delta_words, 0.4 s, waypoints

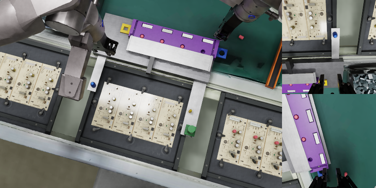R 185 768 331, -13 99 7, 51 1 86, 20. L -109 752 278, 3 100 8, -96 1 27, 28. Camera 854, -2 98 22, 100 2 0

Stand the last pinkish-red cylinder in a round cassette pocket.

R right 55 down 33 away 18 tipnear 3 tipright 6 open 1 L right 0 tipaway 0 open 1
